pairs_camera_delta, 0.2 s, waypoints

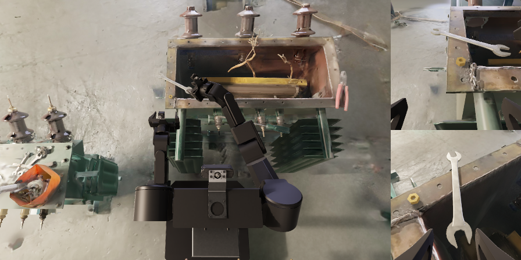R -23 -216 1212, -69 -25 67, 54 -80 25, 44. L -147 -81 1188, 3 -78 63, 100 1 -3, 99. Camera 1350, -2 -31 -95

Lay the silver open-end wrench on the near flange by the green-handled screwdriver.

R: position x=-14 y=-8 z=+5 rotation rx=-0.9 ry=+0.7 rz=-2.3 grip=+1
